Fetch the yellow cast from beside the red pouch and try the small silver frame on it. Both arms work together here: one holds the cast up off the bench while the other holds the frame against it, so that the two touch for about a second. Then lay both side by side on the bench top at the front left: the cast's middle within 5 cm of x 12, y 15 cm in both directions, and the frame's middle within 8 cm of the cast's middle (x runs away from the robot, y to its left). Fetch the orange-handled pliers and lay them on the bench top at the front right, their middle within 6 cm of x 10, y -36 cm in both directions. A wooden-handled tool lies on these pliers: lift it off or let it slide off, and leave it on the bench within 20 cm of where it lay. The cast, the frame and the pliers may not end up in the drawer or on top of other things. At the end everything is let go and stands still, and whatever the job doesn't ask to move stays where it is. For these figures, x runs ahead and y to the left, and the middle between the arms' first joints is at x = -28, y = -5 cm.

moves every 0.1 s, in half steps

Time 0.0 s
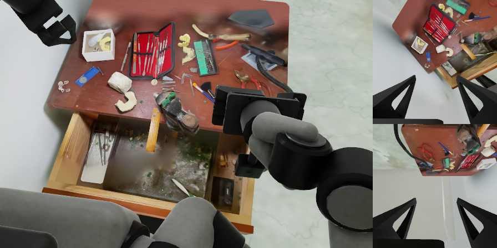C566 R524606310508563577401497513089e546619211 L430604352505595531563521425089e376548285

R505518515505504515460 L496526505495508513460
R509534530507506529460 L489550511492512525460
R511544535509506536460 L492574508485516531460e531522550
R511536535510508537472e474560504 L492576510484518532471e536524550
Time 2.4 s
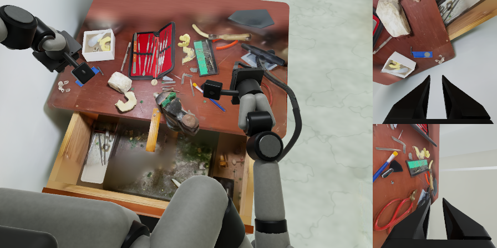C566 R527653361488538592509408539026e531651228 L405656364472595515434492425025e387552293

R469504558485518526500 L454524507485532500500e474524504
R469502558485518526500 L454526507485532500500e474528506
R466498560485518526500e469520578 L456526507485532500500
R464500559482520527500e463518582 L458524508485532500500
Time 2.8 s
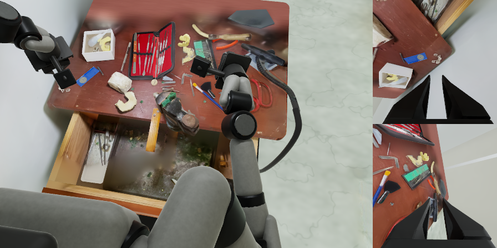C566 R521656371492548587533419548026e527655241 L397661364475596510418484445025e383556295

R464498561484520528500 L464524509487530499500
R464496561485518526500 L468526508489528500500
R464498561483518525500 L478528506490522498500
R459498561482518527500 L485528505493516497500
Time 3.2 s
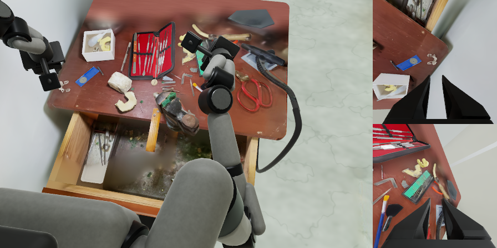C566 R514659382495559581555434552026e519655258 L390665366477597507410481462025e384561299

R459498561484518528500 L490528504496508498500
R459498561484518528500 L490526502497504501500
R457498560484518528500 L497524503
R455496559484516528500 L497520503
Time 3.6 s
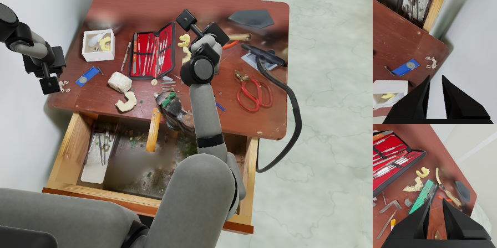C566 R507663393493568573574454550026e510652274 L389671366477597505408480465025e384565301

R456494558485514524500 L497520503
R458496554485514524500 L496518505
R463496547486514522500 L495516507
R466494544489512521500 L494514508
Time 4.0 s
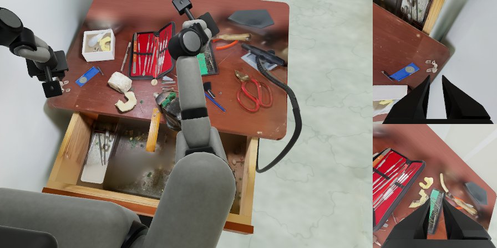C566 R500665402489575565585473545026e501644287 L389674365477597504408480466025e384567302

R470494540492510518500 L494506508
R474496537494510515500 L497500507
R476502531493508510500 L497498507
R479506528496504509500 L497498507
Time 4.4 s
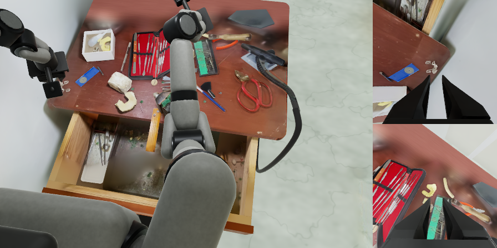C566 R495667408486578561590484540026e494638295 L389675365477597504408480465025e384567303

R486508522500502506500 L497498507
R490510518 L496498505
R489512515 L497498503
R492508514
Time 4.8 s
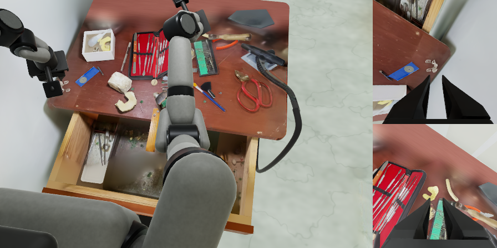C566 R494672410486579560591486540026e492636297 L389675366477597505408480465025e384567303

R498500510
R498498510
R495502511
R496502509
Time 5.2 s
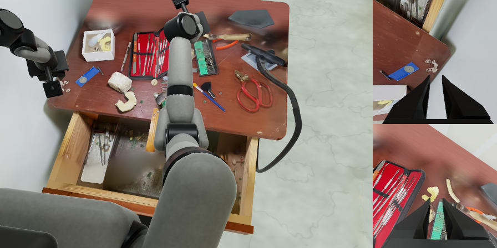C566 R494673411486579560591486539026e491635297 L389675366477597505408480465025e384567303

R496502509
R497502512
R496498509
R495492507
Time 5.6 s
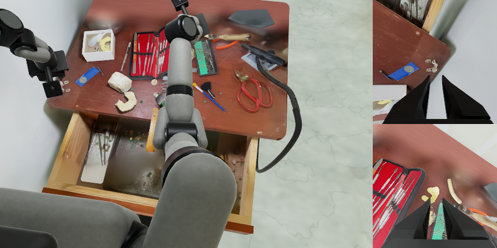C566 R494676412486579560591486540026e491635298 L389675366477597505408480465025e384567303

R497488507
R497488507
R497488507
R497488507
R500492506
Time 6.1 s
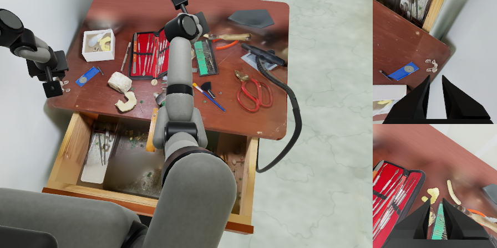C566 R493675412485578561591486540026e490634298 L389675366477597505408480465025e384567303

R499496502
hold
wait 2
R499514502500502500500 L497512501
R498524506502504496500 L496522500501498498500
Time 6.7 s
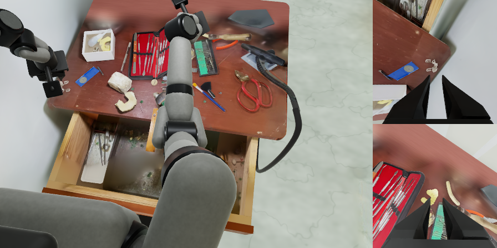C566 R494675413487578562591485539026e490634298 L388676366477597506408481465025e384568303

R495528507 L494528500
R492524508502502496500 L498528499
R497524507 L499524502
R496518509 L502522501
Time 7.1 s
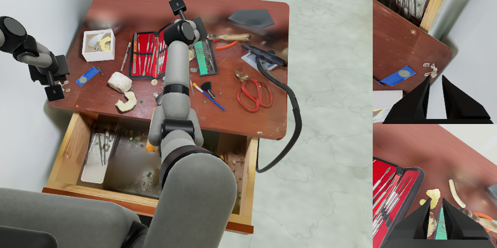C566 R493682414489578562591483537026e488633299 L387681366478597506409481464025e384571304

R498510510 L502520501
R496506509 L499518502
R497504507 L501512503
R498506506 L502512501
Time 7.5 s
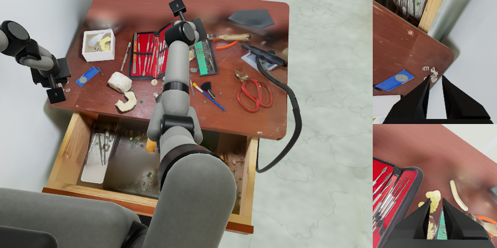C566 R493683415489578562591483537026e488631300 L387684366478597505409481464025e385573305

R498510506 L503512503
R497508503 L504510502
R497510501 L502510501
R497512501 L502510501
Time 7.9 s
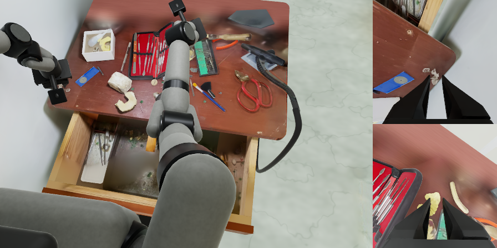C566 R493684417489577563591482537026e488629301 L386686366478597506409481464025e385574306

R498514499 L502510501
R498506499 L504504502
R499506497 L503502503
R499506497
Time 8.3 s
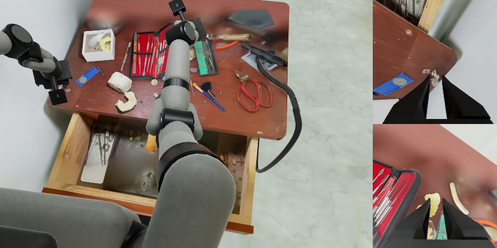C566 R493684417489577563591482537026e488628302 L386686367478597506409481464025e385575306

R499506497
R499506497
R499506497
R499506497
R499506497
R499504497
R499504497
R499504497
R499504497
R499504497
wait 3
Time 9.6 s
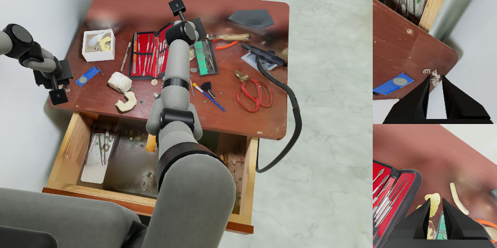C566 R492684417489577563591482537026e488628302 L387686367478597506409481464025e385575306

R501502498500502500474 L500500500500500500475
R501502498500502500474 L500500500500500500475
R502500501500500500484 L500498500500500500488
R503502499498500499484 L501500498500500500495
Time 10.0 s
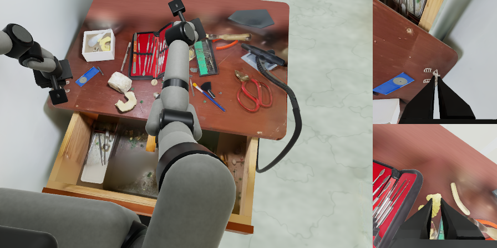C566 R492684417489577563591482537017e488628302 L387686367478597506409481464005e385575306

R500500500499500497484
hold
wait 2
R503474493 L500486500
R503448488 L500474500
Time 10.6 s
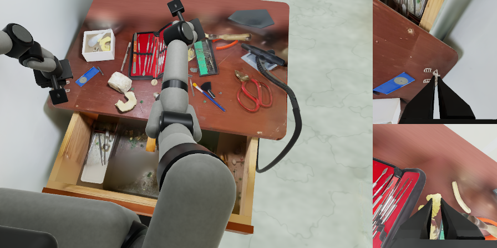C566 R491683415489578562591483538017e488630301 L388685367478597506408482464005e385574306

R511426485503498499490 L504462500
R518418484503496497490 L497456497
R519418475503488493490 L498462495498502499496
R517428466502480490490 L502468496499504497496
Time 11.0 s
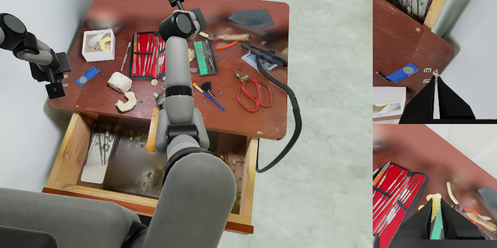C566 R492669410486578561588482544017e493636296 L389678368479597507408483465005e385570304

R521444465500482489490 L504476495499504497496
R494462467504482495490 L510476498500508496496
R459472468506478502490 L513476499499512493496
R444480468506478507490 L512476498498512495496
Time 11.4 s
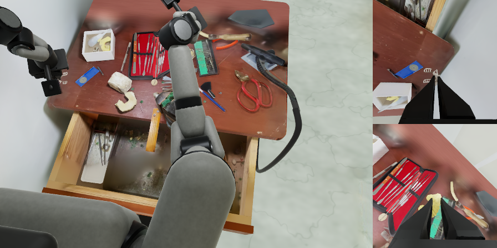C566 R488663403478577559581480556017e500641291 L391674367483598507406486470005e384567303

R442484473505480509490 L509478499498510495496
R439486474507480509490 L512480503500510494496
R430486475507478509490 L514482504501512492496
R456486486506486507490 L506488502500508496496
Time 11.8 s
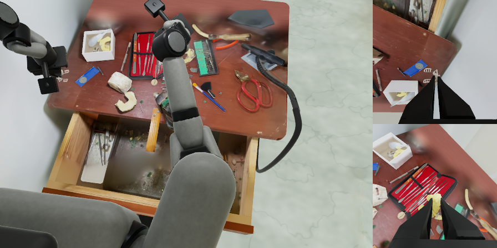C566 R476664397465574557574485565017e500646286 L393671367488599508403490477005e385566302

R460486487506486507490 L506488500500506496496
R445484481508482508490 L511486500499510493496
R430484475509480510490 L514480504499512493496
R427486472508478512490 L513478505500512494496
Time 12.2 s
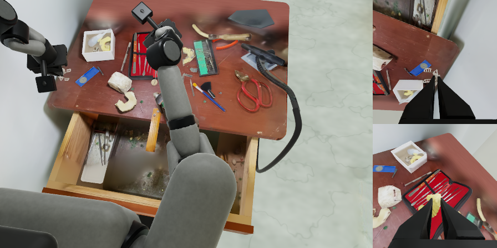C566 R465664392454570555567487573017e498649283 L396669367493599508401494484005e385565302

R433486474506480511490 L515478506501514492496
R445484481506482507490 L514482504499512493496
R442482482508482508490 L514480504499512493496
R438480478509480510490 L516478504499514491496
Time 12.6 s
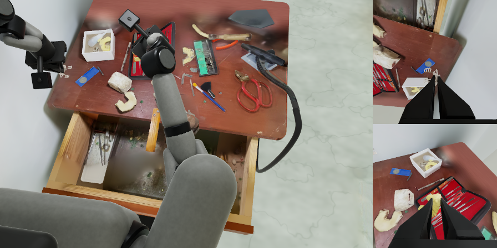C566 R453664387444566550558489580017e497651280 L398665368499600508400500493005e385564302

R452482484507486509490 L514482504500510494496
R460482487506488507490 L511482505500510494496
R453480487508486508490 L516480503499514491496
R442478482509482510490 L520476504500516489496
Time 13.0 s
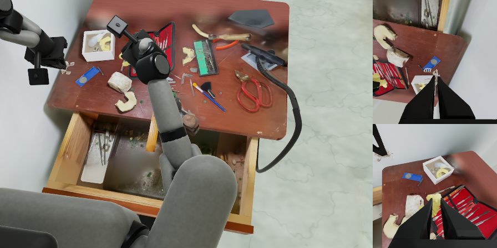C566 R445664384437563546552490585017e495652278 L401662369505600508400505500005e385564302

R445482481507484509490 L520474504499518491496
R455482483506486507490 L522474505499518491496
R456482486506486507490 L522474505500516489496
R462484488506488507490 L523476503498516488496
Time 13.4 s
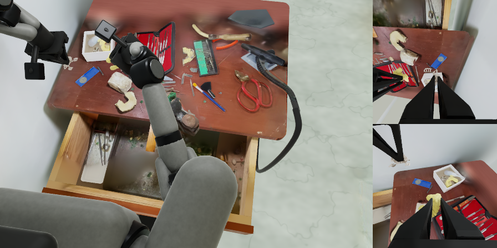C566 R436663380429558541544491589017e493654276 L405658370513599507402512512005e386563302

R462488488506490507490 L520476504498518490496
R465488490504490506490 L518480503499516493496
R469488491505490504490 L518486499499512493496
R474484494507492503490 L513496499498508495496
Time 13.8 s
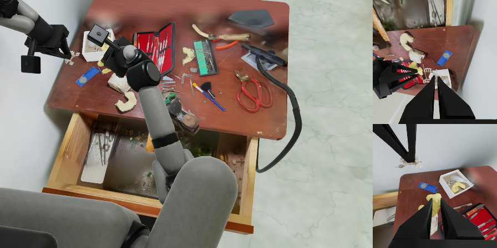C566 R429663377424554536538491592017e492654275 L409653371521598506405519523005e387563303

R473484493507492505490 L509502499499506497496
R476488494505492504490 L506508496e484516502
R480488496503494503490 L505510498e480516502
R486486498 L496512494
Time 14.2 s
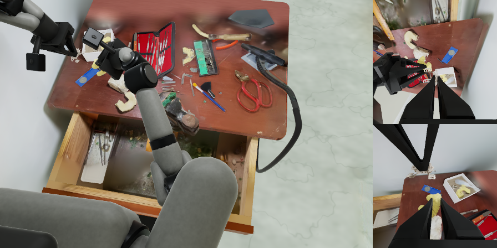C566 R425664375422552534534492594017e491654275 L413652372524597506406521527005e386565303

R487484501506496502490 L486516492
R487486501506496502490 L491510496
R487488499 L494506498
R487488499504496502490 L497508497e485512500
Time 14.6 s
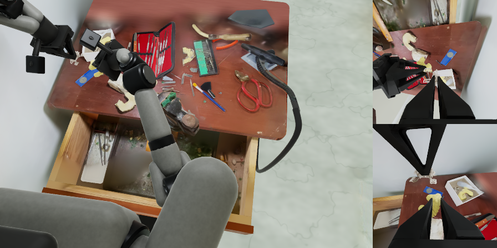C566 R423664374420551532532492594017e490654274 L412654372523597505406521526005e385566304

R487486499506496502490 L496510498e485514500
R491486501 L494510493
R495486502 L490510492
R498484506 L493504495
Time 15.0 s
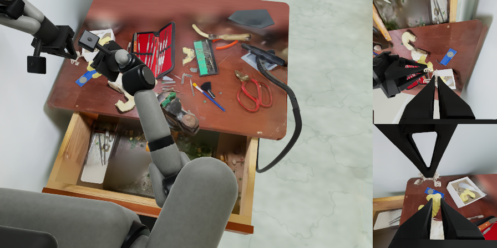C566 R421664373419550531531492595017e490655274 L412655372523597506406521526005e383567304

R498484506 L493504495
R498486506 L493504495
R498492504 L493504495
R499494502 L495502496
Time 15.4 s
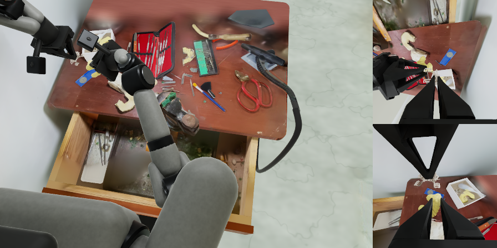C566 R421663373419550531531491595017e490655274 L411655372522597505405520525005e383567304

R501496503 L497502497
hold
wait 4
L499510502
L500520506
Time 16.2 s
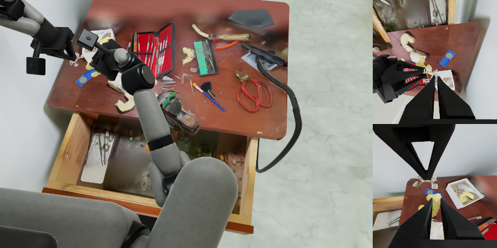C566 R421663374419550531531491595017e490654275 L410656371521598504405519525005e383568304

L503526508
L505524509
L515518511
L513512510
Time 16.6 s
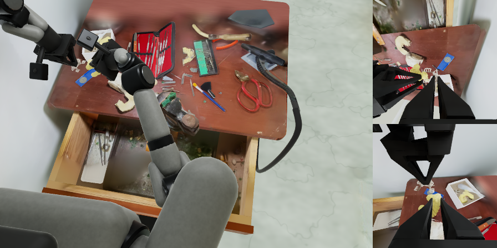C566 R421663374419550531531491595017e490654275 L409661370520598503405519525005e383570305

L511506509e492514503
L511506511e490516502
L507512505
L496512498
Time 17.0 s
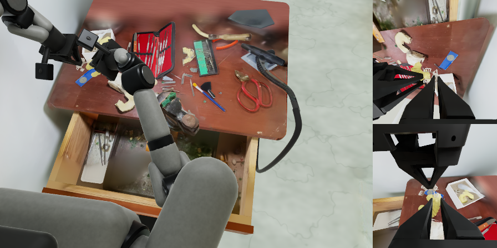C566 R421663374419550531531491595017e490654275 L412663372522597505405520525005e383573306

L499508502
L504508506
L505508504
L502508501
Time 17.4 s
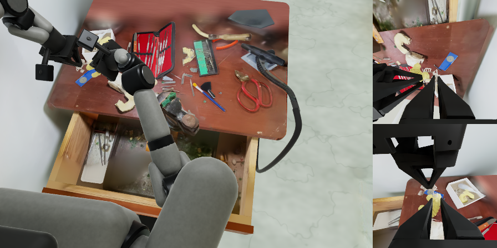C566 R421663374419550531531491595017e490654274 L412664372522597504405520525005e383573306

L501504503
L500504504
L502504505
L503504503
L501504503
L501504503
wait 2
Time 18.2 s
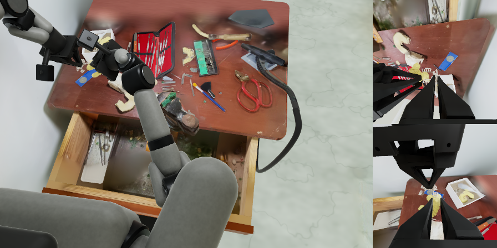C566 R421663374419550531531491595016e490654275 L412664372522597505405520525005e383574306

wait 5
L486476496496502505496
L471454497493502512496
R497514481497500486490 L453440504490504519496
R496538464497500471495 L446432521491504522496
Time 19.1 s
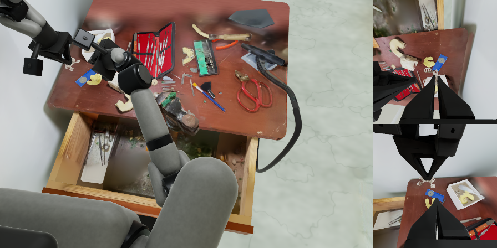C566 R419662371421553531530489595000e490654275 L404659372511599498404511526005e385572307

R503538473497502477500 L470452515493502512496
R513546475496504474500 L497478503
R500500500500500500500 L500500500500500500496
R500500500500500500500 L500500500
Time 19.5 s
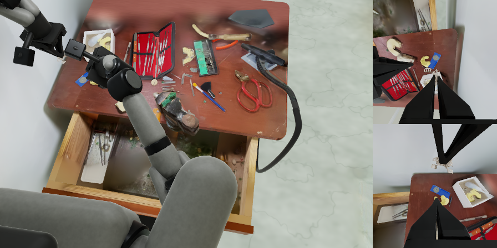C566 R418664368425559531528486595000e492654274 L401655374507600496404508526005e388572309

R515510506498506495500
R509524493497502492500 L501492503
R509518499 L501490503
R511516500 L500490504
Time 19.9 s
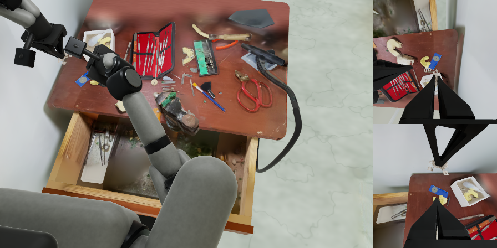C566 R418664368426560531529486595000e492654275 L401656373507600496404508526005e388572309

R509516499 L499494502
R507516499 L499494502
R506514500 L497494501
R504508500
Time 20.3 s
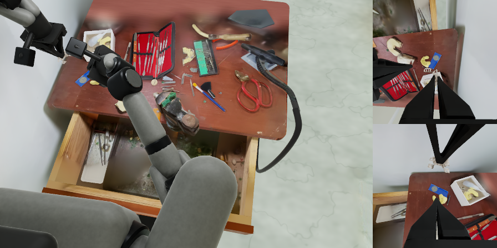C566 R419665368427561532529486595000e492654275 L401655374507600497404508526005e388572309

R504506500
R502504501
hold
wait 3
R500500500500500500523 L488482493504498506496
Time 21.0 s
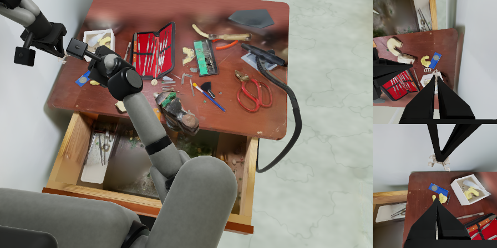C566 R419665368427561532529486595003e493654275 L402655373506600496404507527005e388570308

R500500500500500500523 L474464485507494514496
R497506501495496487518 L460442487512488518496
R495512502491494475500 L453432489516486520496
R491502501493492480500 L464450492513490514496
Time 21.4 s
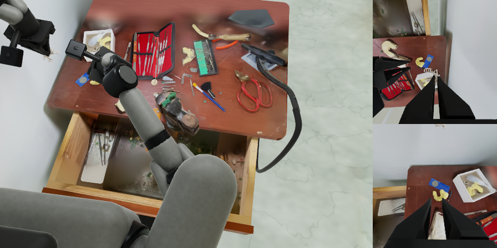C566 R419669369434569528526487596023e493651279 L395645369494600503402494521005e385561301

R490494504495490481500 L467452490512492514496
R493508501490490472500 L461448486512490518496
R491504501492492477500 L466456488511490515496
R490496504492490477500 L472450495512490512496
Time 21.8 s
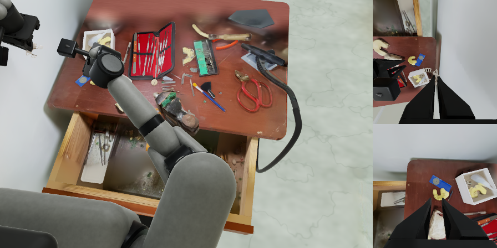C566 R419670369445581520519488597023e493643288 L389637366484598509403483514005e383554294

R490506502489490469500 L472454488512492514496
R488510502489488465500 L477472493507494509496
R488500503491488466500 L490484502505496504496
R490504504489488465500
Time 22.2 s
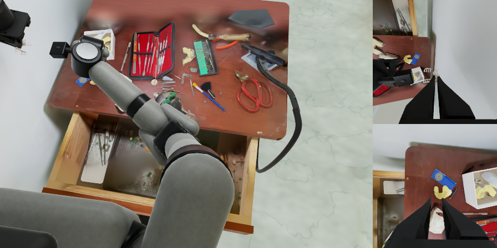C566 R418674370465593509510494599023e488631297 L386632364478597512403477511005e382550290

R488508503488488467500 L497502503
R486510503492490477500 L497502503
R487510501495492485500e471454518 L497502503
R490516498497496492500e485470511
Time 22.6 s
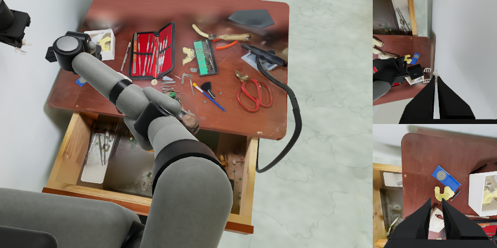C566 R416678370480598502505499600023e481622302 L386632365478597512403477510005e382550290

R494514500
R494506500
R493508497
R493512497
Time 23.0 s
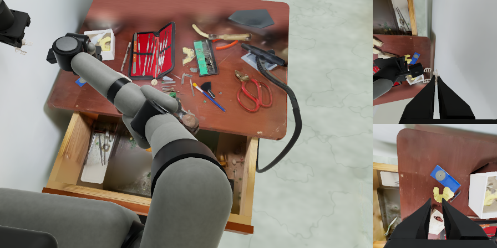C566 R416679371481598503504497600023e480620303 L386632365478597512403477510005e382550290

R493512495
R493512495
R493512495
R493508495
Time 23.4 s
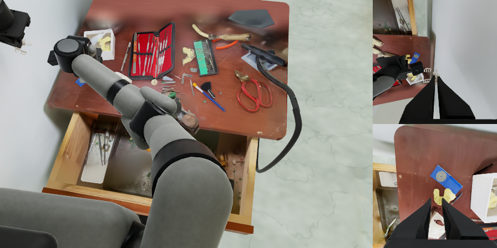C566 R416682371481598503504498600023e479621302 L386632365478597512403477510005e382550290

R495506496e501494503
R494502498e501492503
hold
R497494501
